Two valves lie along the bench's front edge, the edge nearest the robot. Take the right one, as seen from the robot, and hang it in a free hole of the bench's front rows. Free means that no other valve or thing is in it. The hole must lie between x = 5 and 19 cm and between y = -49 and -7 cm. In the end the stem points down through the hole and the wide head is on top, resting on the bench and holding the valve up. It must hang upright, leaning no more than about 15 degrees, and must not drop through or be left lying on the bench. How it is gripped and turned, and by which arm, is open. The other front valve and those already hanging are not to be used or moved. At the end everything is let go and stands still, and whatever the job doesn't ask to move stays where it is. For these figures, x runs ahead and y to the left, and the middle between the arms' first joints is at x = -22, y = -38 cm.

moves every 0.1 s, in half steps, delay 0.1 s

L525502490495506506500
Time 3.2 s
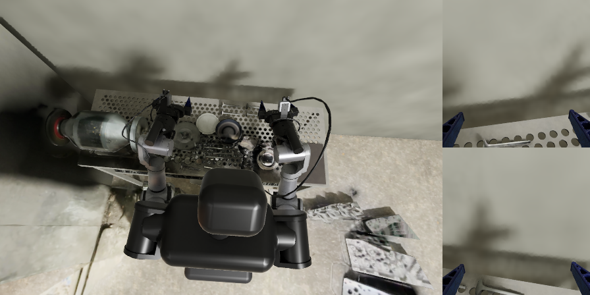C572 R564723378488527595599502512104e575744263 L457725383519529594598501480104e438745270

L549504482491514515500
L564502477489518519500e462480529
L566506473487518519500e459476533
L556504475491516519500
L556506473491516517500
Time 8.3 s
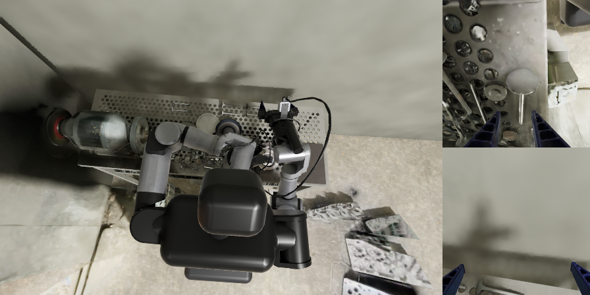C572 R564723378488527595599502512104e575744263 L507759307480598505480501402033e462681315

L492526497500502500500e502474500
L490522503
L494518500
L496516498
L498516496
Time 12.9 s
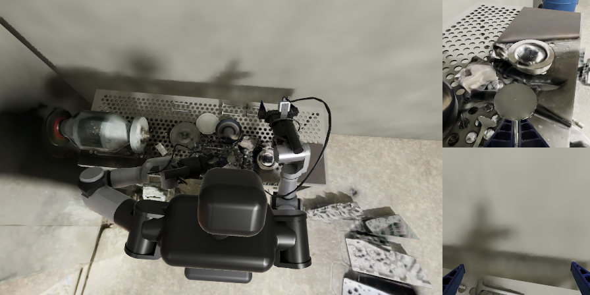C572 R564723378488527595599502512104e575744263 L518749313589536527529500404006e393707278

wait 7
L500504500
L498510498
L498510496
L500514496
L500516498
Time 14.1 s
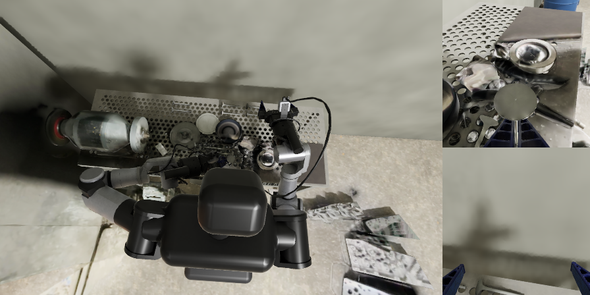C572 R564723378488527595599502512104e575744263 L518750314589536528529500404006e393708277

L500518498
L500518498
L500518496
L498518496
L500518496
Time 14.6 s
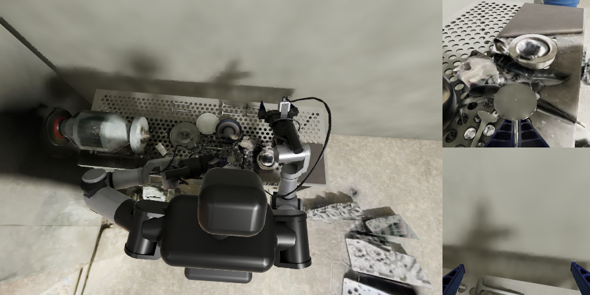C572 R564723378488527595599502512104e575744263 L518753314589535528529500404006e394710277

L500518498
L500518498
L498518498
L500518496
L500518496
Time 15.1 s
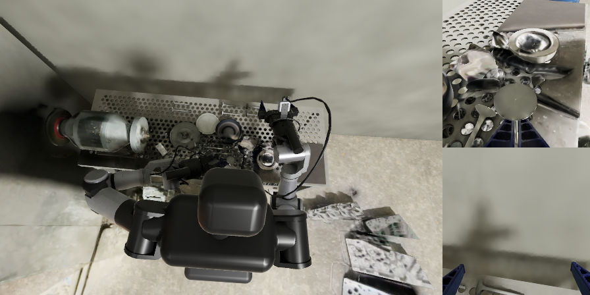C572 R564723378488527595599502512104e575744263 L518757314589535528529500404006e395712276

L500516496
L500518498
L500518498
L498518496
L500518496
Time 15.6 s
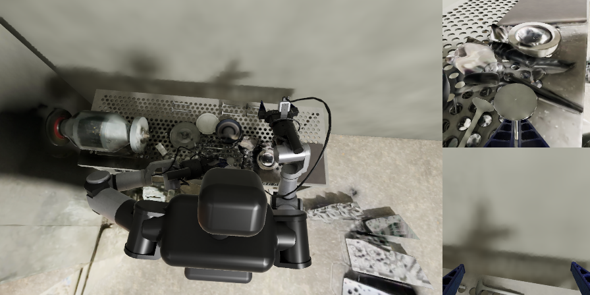C572 R564723378488527595599502512104e575744263 L518761314589535528529500404006e396714275

L500518496
L500518496
L500518496
L500518496
L498518498
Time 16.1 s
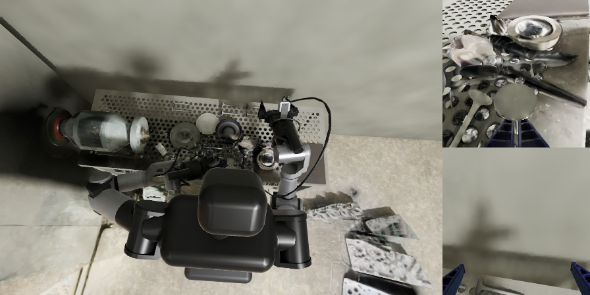C572 R564723378488527595599502512104e575744263 L518765314589535528529500404006e396716275

L498518498
L500518496
L500516496
L500510496
L500504496
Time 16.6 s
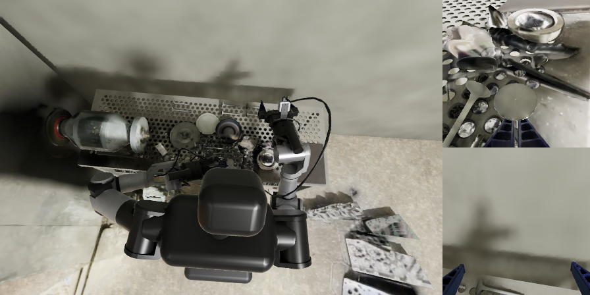C572 R564723378488527595599502512104e575744263 L518768314589536528529500404006e397717274

L500502496
L500504496
L500502496
L500502496
L500502496
L500502496
L500502496
L500502496
L500502496
hold
L500502498500500500540
L500502500500500500540
L500500500500500500536
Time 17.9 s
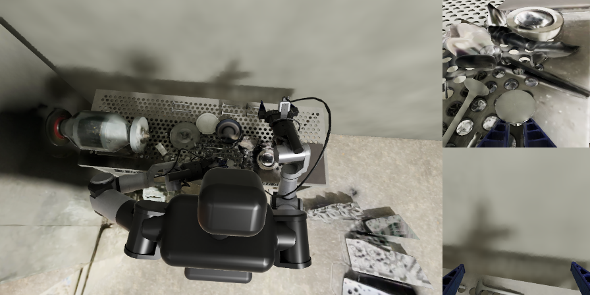C572 R564723378488527595599502512104e575744263 L518768314589536528530500404035e397717274

L500500500500500500517
L500500500500500500505
hold
hold
hold
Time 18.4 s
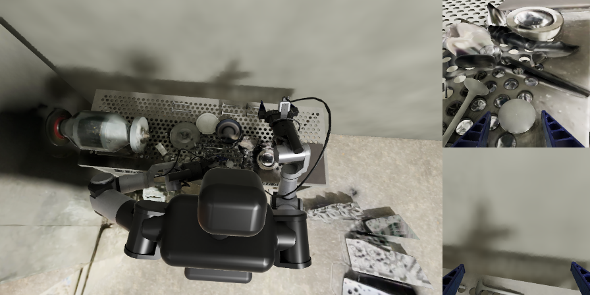C572 R564723378488527595599502512104e575744263 L518768314589536528530500404051e397717274

L494488498
L488476497
L473452494
L463434489
L467440489
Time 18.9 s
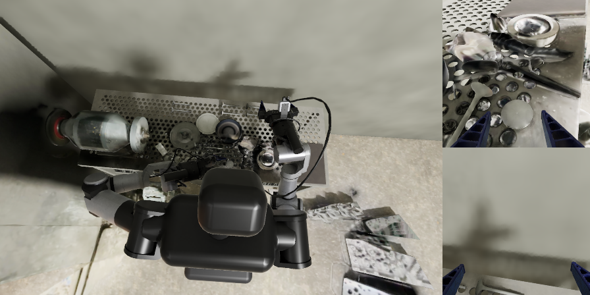C572 R564723378488527595599502512104e575744263 L514761312589536528529500404051e393712273

L475452490
L488474495
L496490500
hold
hold
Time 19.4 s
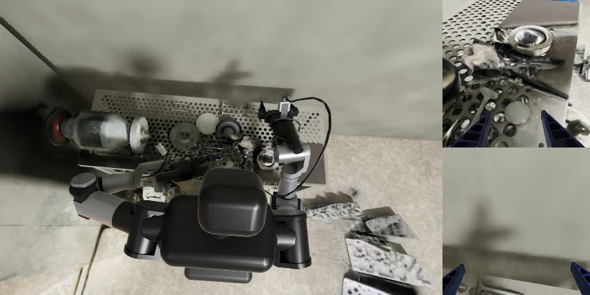C572 R564723378488527595599502512104e575744263 L509754311589536528529500404051e388703271

hold
hold
hold
hold
hold
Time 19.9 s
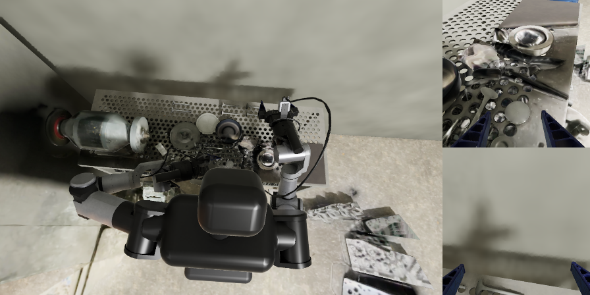C572 R564723378488527595599502512104e575744263 L509754311589536528529500404051e388702271

hold
hold
hold
hold
hold
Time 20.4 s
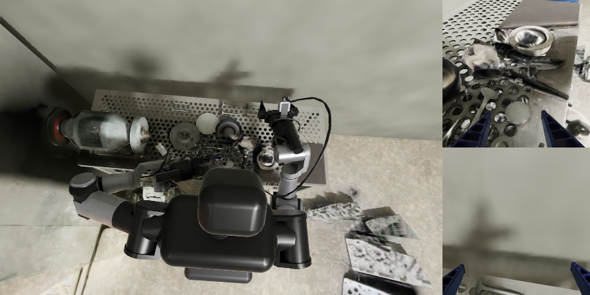C572 R564723378488527595599502512104e575744263 L509753311589536528529500404051e388702271

hold
hold
hold
hold
hold
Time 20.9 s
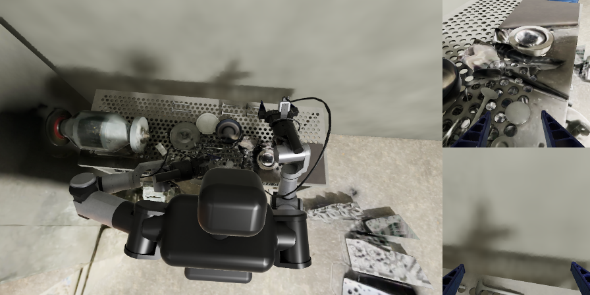C572 R564723378488527595599502512104e575744263 L509753311589536528529500404051e388702271

done
